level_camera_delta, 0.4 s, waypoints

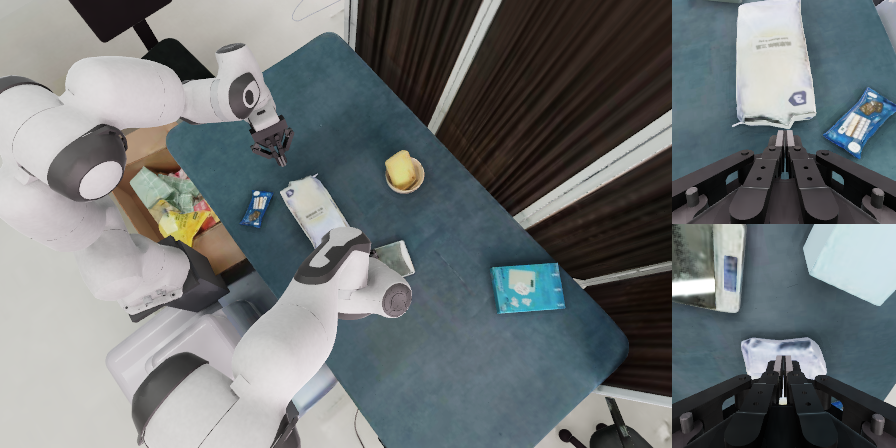R 31 1079 216, -26 87 42, -85 0 -53, 1. L -158 1046 495, 25 87 -42, -89 3 -45, 1. Camera 1189, 0 96 28, 100 0 0

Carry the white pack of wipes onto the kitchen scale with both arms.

R500500500500500500499 L501519522497491503499
